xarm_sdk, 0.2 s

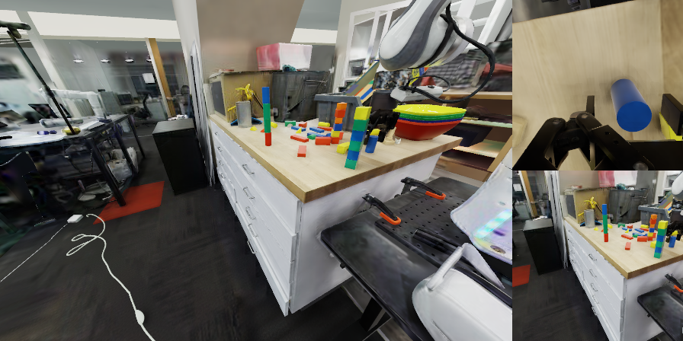R 339 -73 42, 1 0 -100, 17 99 0, 66. Camera -9 538 250, 82 -34 -47, -41 -91 -6
arm.set_servo_cartesian([339.5, -72.6, 42.4, 179.9, 0.4, 170.4])
arm.set_gripper_position(642)

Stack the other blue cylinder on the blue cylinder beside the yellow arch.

arm.set_servo_cartesian([340.2, -71.6, 55.3, 179.9, 0.2, 170.4])
arm.set_gripper_position(647)
